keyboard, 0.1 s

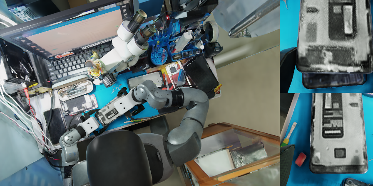R -49 764 -22, -49 81 -33, -54 2 84, 82. L -150 814 -81, 65 64 42, 55 0 -84, 73. Camera 851, 2 100 4, 100 -2 0

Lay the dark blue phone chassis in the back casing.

L> x11
